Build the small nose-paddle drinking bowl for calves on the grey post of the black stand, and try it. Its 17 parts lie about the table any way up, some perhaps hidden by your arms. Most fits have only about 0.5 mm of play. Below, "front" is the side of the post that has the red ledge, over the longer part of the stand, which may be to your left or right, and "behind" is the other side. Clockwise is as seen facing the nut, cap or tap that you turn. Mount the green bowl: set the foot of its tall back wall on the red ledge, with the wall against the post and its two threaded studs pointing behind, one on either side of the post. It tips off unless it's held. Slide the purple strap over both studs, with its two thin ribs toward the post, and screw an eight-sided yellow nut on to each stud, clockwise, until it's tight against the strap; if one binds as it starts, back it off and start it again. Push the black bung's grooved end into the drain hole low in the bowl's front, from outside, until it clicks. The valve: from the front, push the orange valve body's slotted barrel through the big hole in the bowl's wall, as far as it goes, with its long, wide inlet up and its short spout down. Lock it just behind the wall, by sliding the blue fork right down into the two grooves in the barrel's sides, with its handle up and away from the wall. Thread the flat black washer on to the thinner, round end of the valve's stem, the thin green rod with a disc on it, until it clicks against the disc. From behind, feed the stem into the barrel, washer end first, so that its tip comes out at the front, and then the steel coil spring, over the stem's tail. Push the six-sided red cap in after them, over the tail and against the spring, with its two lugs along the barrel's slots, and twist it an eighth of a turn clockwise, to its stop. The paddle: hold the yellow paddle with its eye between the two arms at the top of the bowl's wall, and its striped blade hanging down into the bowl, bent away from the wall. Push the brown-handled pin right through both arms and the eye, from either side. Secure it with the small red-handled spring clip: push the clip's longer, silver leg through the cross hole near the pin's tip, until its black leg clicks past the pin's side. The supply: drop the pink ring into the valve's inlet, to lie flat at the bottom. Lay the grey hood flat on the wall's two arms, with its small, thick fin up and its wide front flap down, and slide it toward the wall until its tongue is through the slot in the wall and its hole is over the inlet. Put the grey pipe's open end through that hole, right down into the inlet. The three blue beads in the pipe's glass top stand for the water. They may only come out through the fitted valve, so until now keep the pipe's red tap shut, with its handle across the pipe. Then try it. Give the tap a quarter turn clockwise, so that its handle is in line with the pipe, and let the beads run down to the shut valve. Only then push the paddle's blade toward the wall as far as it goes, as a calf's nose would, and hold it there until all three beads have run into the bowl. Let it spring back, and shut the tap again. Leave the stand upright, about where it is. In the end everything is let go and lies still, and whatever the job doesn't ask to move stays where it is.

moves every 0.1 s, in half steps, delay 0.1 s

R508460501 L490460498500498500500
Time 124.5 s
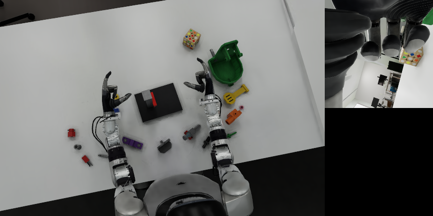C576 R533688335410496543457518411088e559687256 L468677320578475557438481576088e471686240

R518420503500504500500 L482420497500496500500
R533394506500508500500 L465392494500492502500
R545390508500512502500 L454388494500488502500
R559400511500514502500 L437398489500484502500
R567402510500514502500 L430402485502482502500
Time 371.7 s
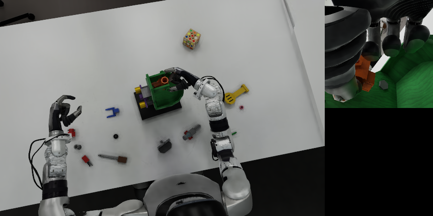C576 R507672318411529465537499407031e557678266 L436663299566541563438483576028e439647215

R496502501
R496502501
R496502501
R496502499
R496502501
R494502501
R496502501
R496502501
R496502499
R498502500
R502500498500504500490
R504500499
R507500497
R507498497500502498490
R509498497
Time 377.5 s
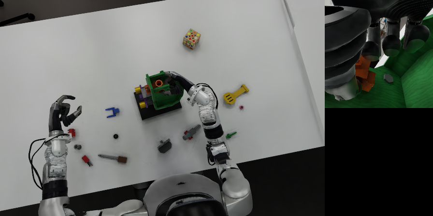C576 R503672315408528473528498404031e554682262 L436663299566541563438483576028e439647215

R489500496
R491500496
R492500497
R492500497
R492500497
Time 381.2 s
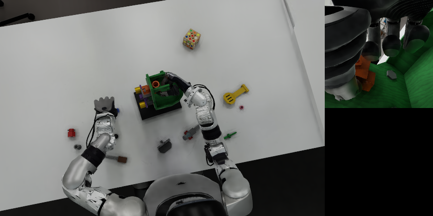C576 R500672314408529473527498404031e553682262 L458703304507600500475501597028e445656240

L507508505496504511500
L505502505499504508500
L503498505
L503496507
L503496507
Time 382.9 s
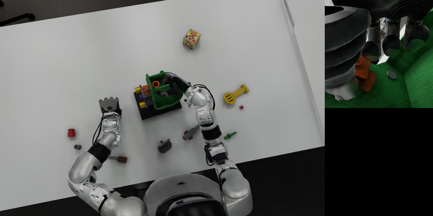C576 R500672314408529473527498404031e553682262 L459709305502600498478502597028e448659243

L496530497
L498522498500498502491
L498512498500498502491
L496506497
L496504497
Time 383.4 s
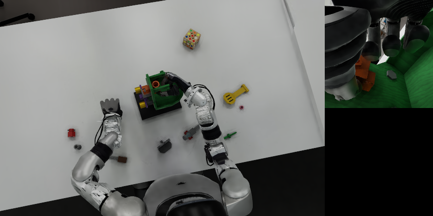C576 R500672314408529473527498404031e553682262 L459713305501600499477502597023e449661243

L498504498
L499504496
L498504498500500500494
L498502498500500500494
hold
hold
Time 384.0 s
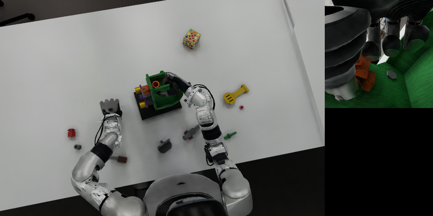C576 R500672314408529473527498404031e553682262 L459713305501600499477502597017e449661243

hold
hold
L500500500500500500485
L500500500500500500485
L500500500500500500490
L500500500500500500490
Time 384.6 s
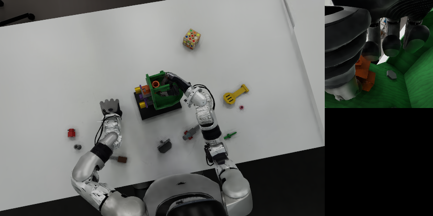C576 R500672314408529473527498404031e553682262 L459713305501600499477502597013e449661243

L500500500500500500490
L500484500
L500468500
L502444500
L504426503
L506446501
L508476501
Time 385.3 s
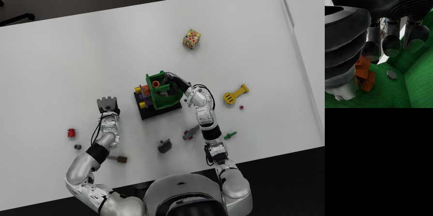C576 R500672314408529473527498404031e553682262 L458704305500600499477501597013e447656242

L504496501
L502494502
L502494502
L502494502
L501496504
L499496504
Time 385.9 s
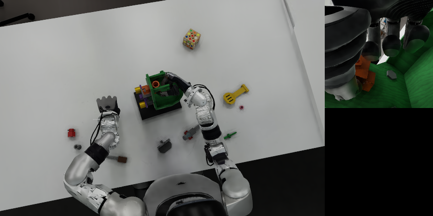C576 R500672314408529473527498404031e553682262 L459703304501600498477502597013e446655242

hold
hold
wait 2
L512474502503500482490
L524448504508500467490
L534432504512500455490
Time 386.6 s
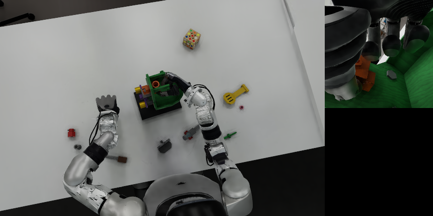C576 R500672314408529473527498404031e553682262 L459700305506600500476502597013e446654242

L540432505512500453490
L538432505512500453490
L537432507512500453490
L536434504512500453490
L535436506513500452490
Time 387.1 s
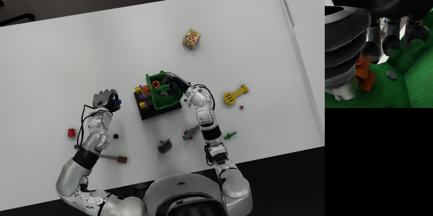C576 R500672314408529473527498404031e553682262 L466684307538592509475501597013e444651238

L533438506512500453490
L533438506512498453490
L531440506512498453490
L531444506513498452490
L531448506513498452490
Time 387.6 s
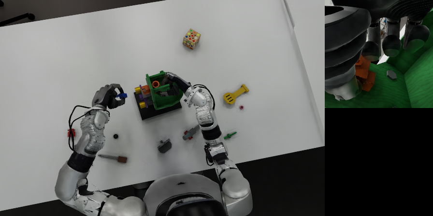C576 R500672314408529473527498404031e553682262 L474671308567572517474501597013e443652236

L533448506513498452490
L533450506512498453490
L531450506512498453490
L530454505512498453490
L531456506512498453490e516542511
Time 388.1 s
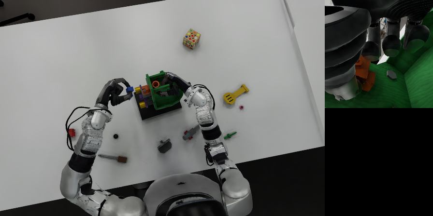C576 R500672314408529473527498404031e553682262 L480660310587543525472501596013e444657237

L532458504512500453490e520546512
L530460503512498453490
L528466505512498455490
L534472504512498455490
L524488502509500473490
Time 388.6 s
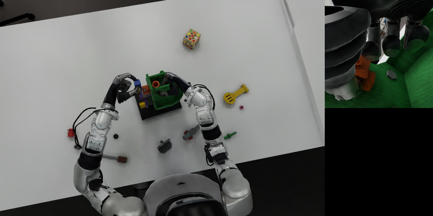C576 R500672314408529473527498404031e553682262 L487651312596508529471502596013e449666240

L514502499504500489490
L509512497
L513518498
L514520499
L511516498
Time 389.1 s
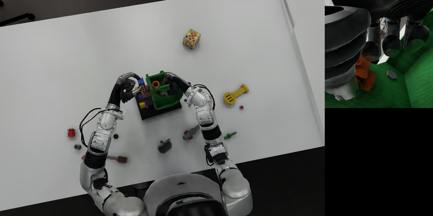C576 R500672314408529473527498404031e553682262 L490651312596498529471502596013e451670240

L507512497
L505508497
L505508497
L507508497
L504504499
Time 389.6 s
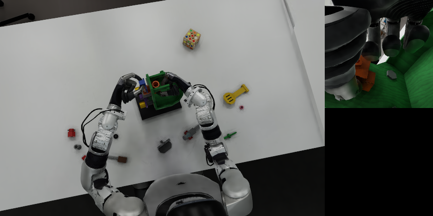C576 R500672314408529473527498404031e553682262 L490653312596499529471502596013e452671240

L504502499
hold
hold
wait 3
L506502501
L510504502
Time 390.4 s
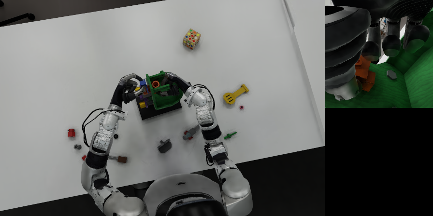C576 R500672314408529473527498404031e553682262 L491653312596499529471502596013e452671240

L511506504500500502490
L509506504
L506504503
L504502503
L502502502
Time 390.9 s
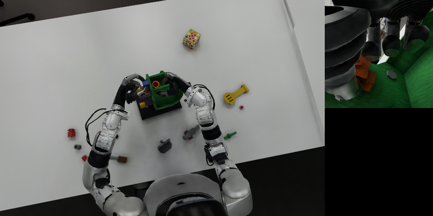C576 R500672314408529473527498404031e553682262 L493655313596500529471502596013e453672240

L502504502
L502506500
L502506500
L502508500
L502508500
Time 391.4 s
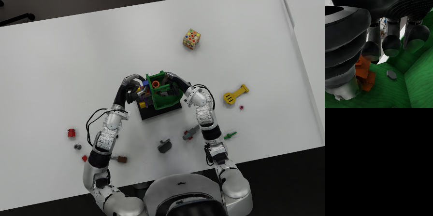C576 R500672314408529473527498404031e553682262 L493655313596500529471501596013e453672240

L502510500
L500510500
L500510500
L502510500
L502506500
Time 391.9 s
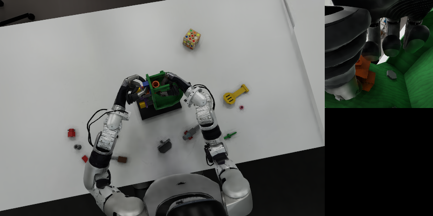C576 R500672314408529473527498404031e553682262 L493657313596499529471501596013e453673240

L500504500
hold
hold
L500508500
L500514500
L500516500
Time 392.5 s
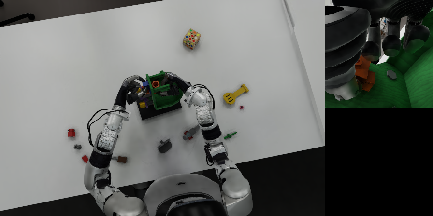C576 R500672314408529473527498404031e553682262 L492658313596499529471501596013e453673239

L500516500
L500516500
L500516500
L500510500
L500506500
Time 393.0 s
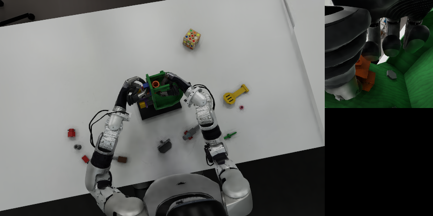C576 R500672314408529473527498404031e553682262 L492660313596499529471501596013e454675239

L500506500
L500506500
L500506500
L500506500
L500506500
L500506500
L500506500
L500504500
L500504500
L500504500
L500504500
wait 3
L500498500
L500492500
L500494500
L500494502
L498496502
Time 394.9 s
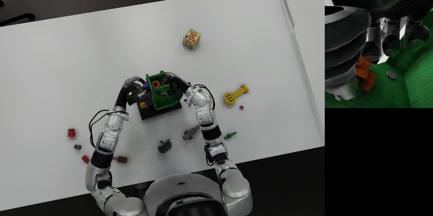C576 R500672314408529473527498404031e553682262 L493661313596499529471501596013e454675239

L497498504
L496500501
L496502499
L498502498
L501502496
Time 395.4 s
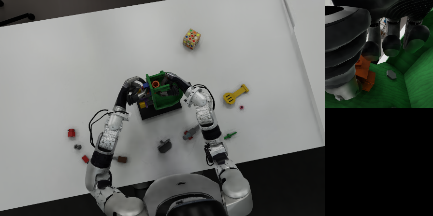C576 R500672314408529473527498404031e553682262 L492661313596499529471501596013e454675239

L503502496
L505502497
L504502499
L504502501
L502502500
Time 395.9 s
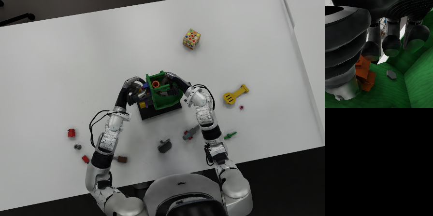C576 R500672314408529473527498404031e553682262 L493661313595499530470500595013e454675238

L498502500
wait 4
L500500500
L500496498
L502492498
L502490498
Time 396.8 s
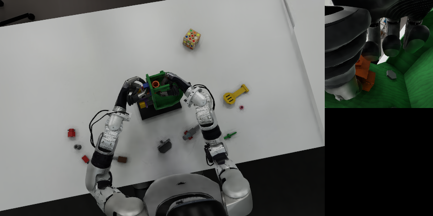C576 R500672314408529473527498404031e553682262 L493661313596499529471500596013e454675238

L500490498
L500490498
L500490498
L500490498
L500490498
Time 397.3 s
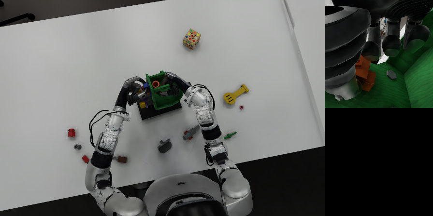C576 R500672314408529473527498404031e553682262 L493661313596500530470501596013e454675239

L500492500
L500494500
L500494500
L500494500
L500496500
L500496500
L500496500
L500496500
L500496500
L500496500
hold
R500500500500500500514 L500496500502500500514
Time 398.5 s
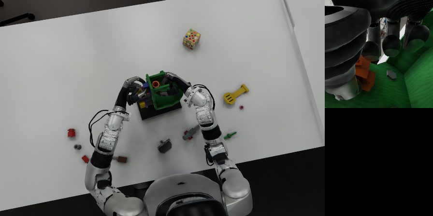C576 R500672314408529473527498404031e553682262 L492661313596500529471502596013e453674239

R500500500500500500512 L500496500502500500512
R500500500500500500505 L500496500502500500509
L498496502
L498496502
hold
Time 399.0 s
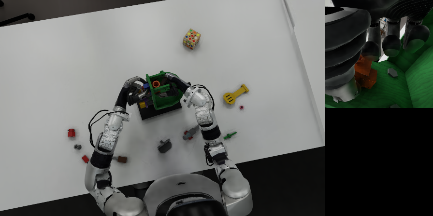C576 R500672314408529472528498404036e553682262 L493661313596500528472502596017e453674239

hold
hold
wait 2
R511498504503502496500 L490500498
R523498508503502492500 L481500494
R529496509504500489500 L473500491
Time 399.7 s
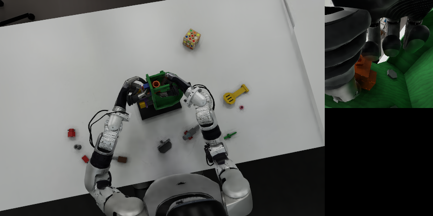C576 R501672314408530473528499404036e553682262 L492660313596500529471501596017e453674238

R530496512504500487500 L471502491
R532496512504500487500 L467500490500500500500
R532496512502500486500 L463500491
R531494510502500490500 L445502488499492508500
R530494512501502492500 L430504485497484516500
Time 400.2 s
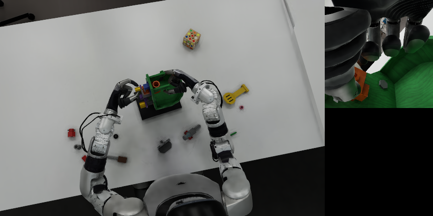C576 R507671316412539474529499404036e558679264 L485661310595502530470500595017e450673234

R523498508 L442502485498486514500
R531504499504500491500 L442500485499486514500
R543510489505500485500 L432502484499484516500
R547512486507500481500 L428502483498482520500
R547516478508500477500 L426500485498482520500
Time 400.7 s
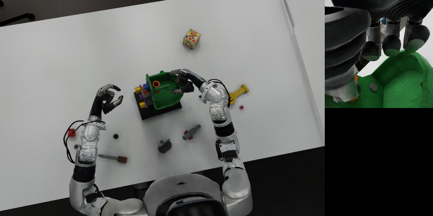C576 R514672316415547474529499404036e563679264 L470662307590514541459498591017e445669227

R548520472511500474500 L422502484498480520500
R546522472511498474500 L422504484500480520500
R542524471511498474495 L420502483500480520500
R544526469511498472495 L418502483500480522500
R540526471511498472500 L420502483498480520500
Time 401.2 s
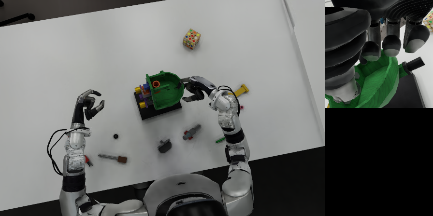C576 R524676310426564477530501405036e571680260 L454663303581527552448492585017e442665220

R540524471511498472500 L420502483498480520500
R540528469512500470500 L416502483498478522500
R540528471511500472500 L418502483498480522500
R541530467514500466495 L445500488499486514500
R548536462515500462495 L471500493501494506500
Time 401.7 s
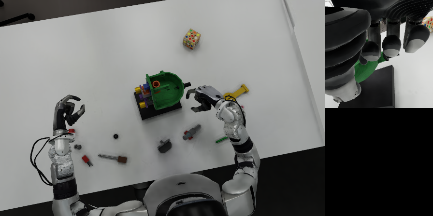C576 R532682302443580482533502406034e579681253 L439664300568539562439484578017e441662216

R551540456518500458500 L487500496
R551540456518498457500 L490500498
R549540456520498457495 L492502499
R548540458520498457495 L492502499
R546540458520500457500 L492502499
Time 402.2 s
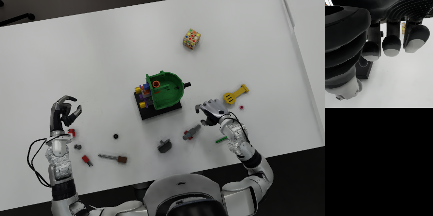C576 R542692292470595490536502407026e588680241 L437663299567540563438483577017e441661215

R548538458520500455500 L494502499
R549538456520500455500
R551538456520498455500
R548534460520498459500
R543528467517498462500
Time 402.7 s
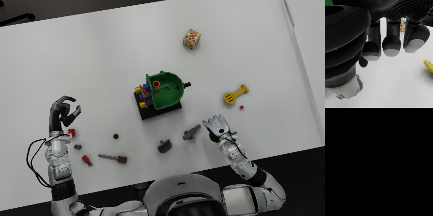C576 R551701281501600502539501408025e593677228 L436664299566540563438483576017e441661215

R535522474516498468500
R525514484510500479500
R523512486507500483500
R521512484505500483500
R522516482505500483500e494496464
